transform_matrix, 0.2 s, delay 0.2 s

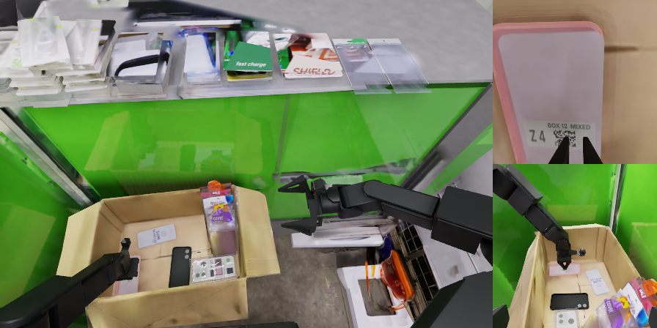R 394 -89 490, 5 98 -21, 100 -5 -2, 99. L 351 437 48, 0 -1 -100, 4 -100 1, 10. Camera 92 50 1140, 56 -6 -83, -6 -100 3
right matrix: 0.027 0.999 0.046 0.394 0.208 -0.050 0.977 -0.089 0.978 -0.017 -0.209 0.490; gripper: 0.099
left matrix: 0.999 0.045 0.005 0.351 0.045 -0.999 -0.006 0.437 0.004 0.006 -1.000 0.048; gripper: 0.010

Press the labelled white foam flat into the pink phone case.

right matrix: 0.028 0.999 0.045 0.394 0.206 -0.050 0.977 -0.089 0.978 -0.018 -0.207 0.490
left matrix: 0.998 0.055 0.005 0.348 0.055 -0.998 -0.004 0.431 0.005 0.004 -1.000 0.038
